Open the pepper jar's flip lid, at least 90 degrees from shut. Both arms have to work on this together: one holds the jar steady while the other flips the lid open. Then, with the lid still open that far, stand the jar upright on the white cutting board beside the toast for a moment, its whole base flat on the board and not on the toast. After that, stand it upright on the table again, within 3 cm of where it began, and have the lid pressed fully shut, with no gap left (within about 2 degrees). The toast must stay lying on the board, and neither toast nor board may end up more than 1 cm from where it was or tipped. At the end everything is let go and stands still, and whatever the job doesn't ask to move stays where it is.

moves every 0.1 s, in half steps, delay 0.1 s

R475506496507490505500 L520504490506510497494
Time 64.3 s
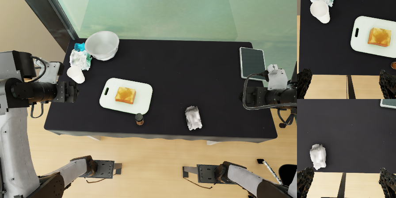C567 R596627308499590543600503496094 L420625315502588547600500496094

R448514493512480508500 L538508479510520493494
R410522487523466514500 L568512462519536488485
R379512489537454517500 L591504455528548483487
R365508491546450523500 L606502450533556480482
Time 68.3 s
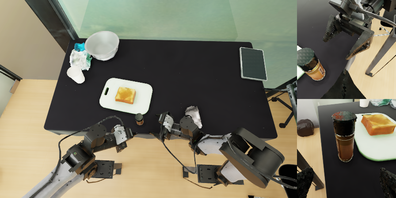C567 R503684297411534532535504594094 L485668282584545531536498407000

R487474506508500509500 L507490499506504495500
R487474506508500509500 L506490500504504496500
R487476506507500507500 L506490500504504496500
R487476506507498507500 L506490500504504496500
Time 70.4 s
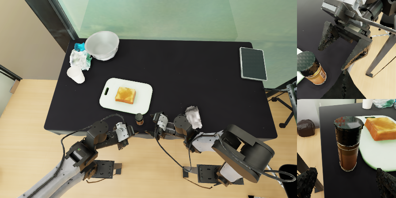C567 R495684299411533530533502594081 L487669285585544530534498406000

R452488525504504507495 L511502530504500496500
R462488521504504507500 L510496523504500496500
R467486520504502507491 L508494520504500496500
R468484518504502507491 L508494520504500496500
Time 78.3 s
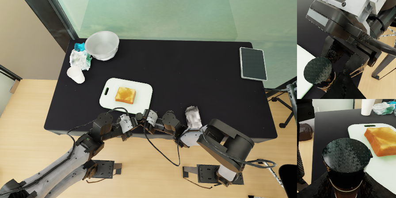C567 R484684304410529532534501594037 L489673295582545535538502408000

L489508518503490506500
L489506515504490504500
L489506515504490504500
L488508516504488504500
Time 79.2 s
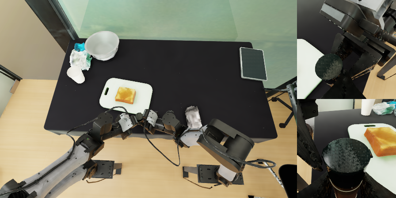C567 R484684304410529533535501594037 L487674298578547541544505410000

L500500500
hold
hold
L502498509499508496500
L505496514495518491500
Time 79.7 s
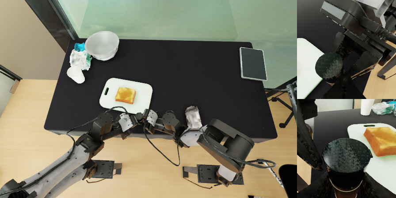C567 R484684304410529533535501594037 L487674298578547541544504410000

L508492515493520490500
L509484516496520490500
R500502494 L504468516506514492500
R500502494 L501450518513508494500
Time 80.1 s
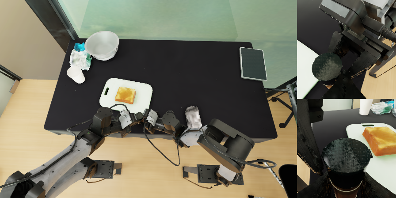C567 R484684305411529534536501593037 L488674298583546530536495407000

R500502494 L495448524514504495500
R500502494 L488454525511500498500
R500502494 L491478532506500500500
R500502494 L503504527
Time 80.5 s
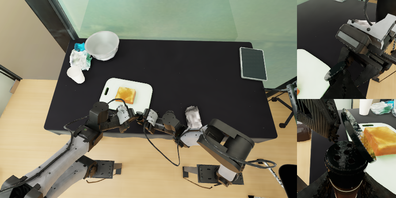C567 R484684305411529534536501593037 L487665304585541534537501407000

R500502494 L508518515496506504500
R500502494 L509520516496506501500
R502502496 L511506517500506500500
L512502522501506499500
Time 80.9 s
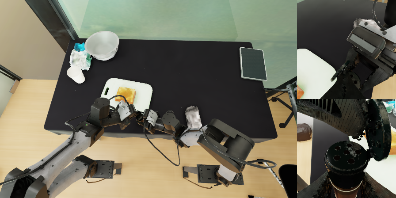C567 R484684305410529533535501594037 L488667306584544532536498407000

L509498516504506499500
L508498515506506497500
L508496515506506497500
L509496519504506496500
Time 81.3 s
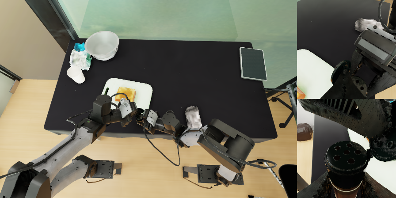C567 R484684304410529532534501594037 L489667309584545531536497407000

L509494522504506496500
L508496517506506497500
L508496512507506496500
L507498505507506496500
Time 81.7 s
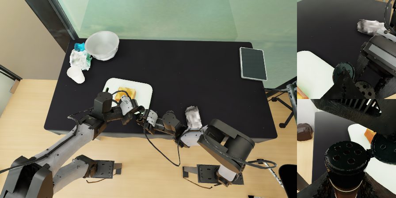C567 R484684304410529532534501594037 L489667312584545532537498407000

L506500503504506496500
L506502500503506497500
L506504500503506497500
L506502500503506497500
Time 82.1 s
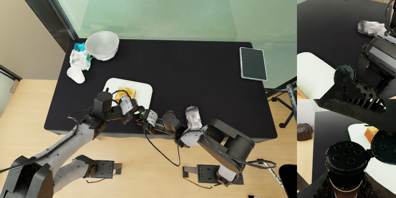C567 R484684304410529532534501594037 L489666312584544532537498407000

L506504500503506497500
L506502500503506497500
L506502500503506497500
L506502500503506497500
L506502500503506497500
L506502500503506497500
L503502500503506497500
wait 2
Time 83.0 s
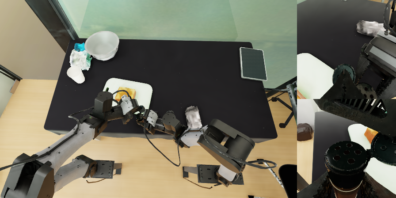C567 R484684304410529532534501594037 L490667312585544530535498406000

hold
hold
hold
hold
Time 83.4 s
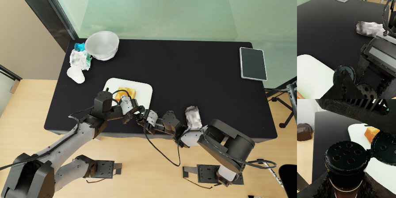C567 R484684304410529532534501594037 L490666312585543530534499406000

L498478486
L493456471
L453452445
L416460423494500503500
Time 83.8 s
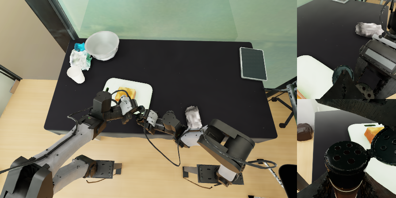C567 R484684304410529532534501594037 L489663311586542531534500406000

R499480501501500501490 L408478432491504505500
R499458501 L425504439484512509500
R499448501 L446528441477520510500
R497438503 L450526445477524510500
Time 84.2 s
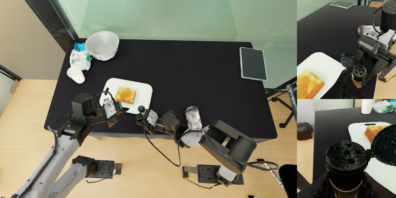C567 R485684303411533532534503594037 L474655306584541534535505407000

R493416507507500510490 L460522447480524508500
R490394512509502513490 L471518448481524506500
R485372516513502515490 L480512445483526505500
R481352523518502519490 L480506448484524504500
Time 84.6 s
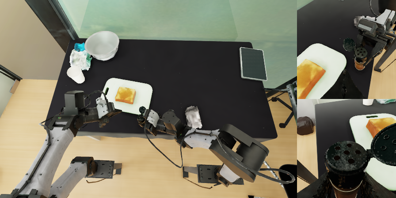C567 R488683301413540530535506594037 L467657305584546527529504404000

R477338567522520524490 L481504452486522502500
R475332612526540525490 L484502450486520502500
R476366646527556524490 L495502453484514501500
R483400665526566522490 L502500458485510498500
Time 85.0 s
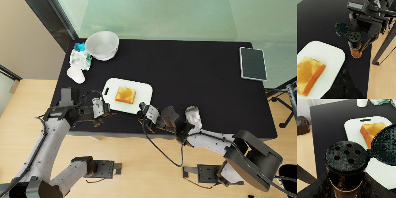C567 R487674309419542540545504589037 L463657303584550520520506402000

R491460635522556521490 L507500461483506496500
R498508602516542518490 L506500465483504496500
R494500568520526522490 L506498468482502495500
R486476553526518528490 L506498471482502495500
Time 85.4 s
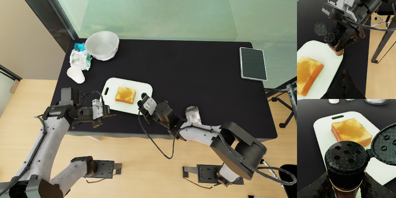C567 R488681320429544555562501579037 L463657302585550519518507402000

R490486539520512522490 L506498471482502495500
R494496529513510518490 L505496473483502494500
R496502522509508513490 L505496473483500494500
R499508520507508510490 L505496473482500495500
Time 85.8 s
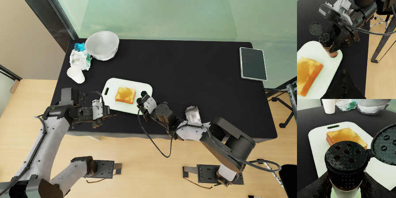C567 R486681324428535560564500577037 L463657302585550518517507402000

R495502518507506507490 L505496473483500496500
R494498517507504507490 L505496473485500495500
R495498515504504504490 L505496473485500495500
R495498515504504504490 L505496473483500496500
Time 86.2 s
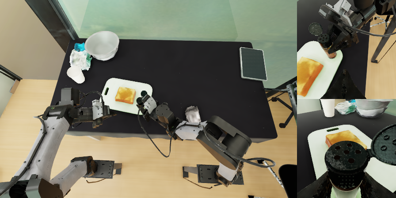C567 R486681325428531561565500576037 L463657302585550518517507402000

R497498514504504504490 L505496473483500496500
R497498514504504504490 L505496473483500496500
R497498514504504504490 L505496473483500496500
R497498514504504504490 L505496473485500495500
R497498514504504504490 L505496473485500495500
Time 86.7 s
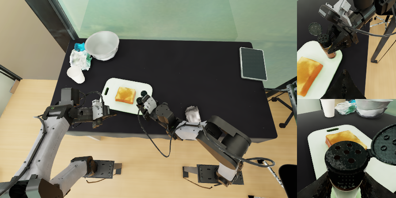C567 R485681325427531561565500576037 L463657301585550518517506402000

R497498514503504503490 L505498476487500495500
R497498511 L505498479489500497500
R497498511 L504496480489500497500
R497498511 L504498480489500497500
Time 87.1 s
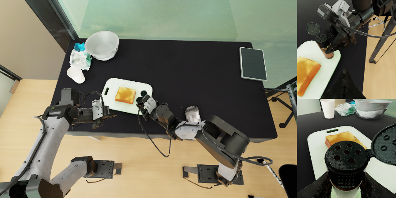C567 R485681325427530562565500576037 L463657301585550517517505402000

R497498511 L505498482489500497500
R498498510 L504496483489500497500
R498498510 L504496483492500497500
R498498510 L504496483492500497500
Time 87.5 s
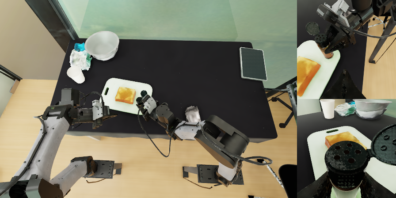C567 R485681325427529562565500576037 L463657300585550517517504402000

R498498510 L504498483492500497500
R498498510 L504498483492500497500
R500498508 L504498483492500497500
R498498507 L504498483489500497500
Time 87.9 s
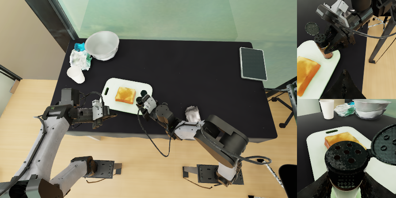C567 R485681326427529562565500576037 L463657300585550517517504402000

R498498507 L504498483492500497500
R498498507 L505498485492500497500
R500498506 L503498486492500497500
R500498506 L503498486493500498500
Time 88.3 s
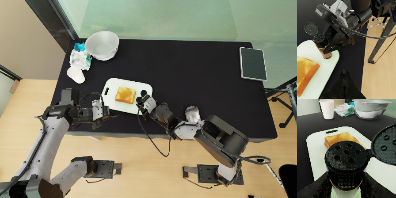C567 R485681326428529562565500576037 L463657300585550516517503402000

R500498506 L503498486493500498500
R500498506 L503498486493500498500
R500486506500502500515 L503498486493500498500
R500474506500502500515 L503498486493500498500
R500474506500502500529 L503498489493500498500
R493456507507500507517 L503500492
R487438509512500513509 L502500496
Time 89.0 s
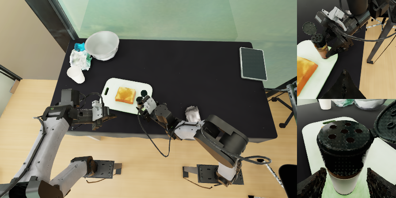C567 R487686325431537562567500575063 L463657299585550516517501401000

R485430511513498515500
R483428511513498518500
R483426511513498518500
R481426512515498519500
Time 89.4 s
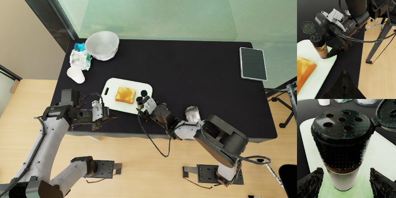C567 R488688325432539562567500574067 L463657298585550515517500401000

R481428512515498519500
R480426510516498521500
R481426512516498521500
R481426512516498521500
R480426510516496521500
R480426510516496521500
R480426510516496521500
R480426510516496521500
R480426510516496521500
R480426510516496521500
R483428511515498519500
R484436509515498516500
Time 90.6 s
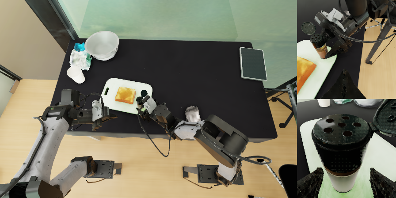C567 R487686326431538562567500574067 L463657298586550515517500402000

R488448505511498512500
R491456502509498510500
R491460502508498509500
R493460501508498509500
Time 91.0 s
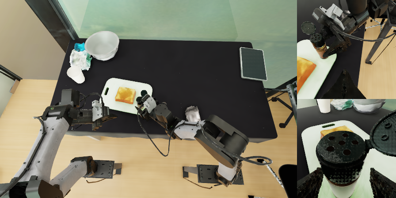C567 R486684326430534563567500574067 L463657298586550515517500402000

R493460501508498509500
R493462501508498509500
R493460501508498509500
R493462501508498509500
R493462501508498509500
R493462501507498507500
R493464501507498507500
R493464501507498507500
R493464501507498507500
R493464501507498507500
R499492499501500501484
R503524497496500496484
R503528497495500494460
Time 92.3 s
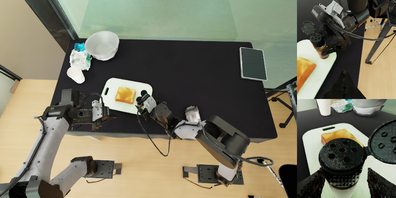C567 R486682326430533564567500574052 L463657298586550515517500402000

R503526497496500496460
R500484500499500499463
R497442503501500501463
R496396496500496500463
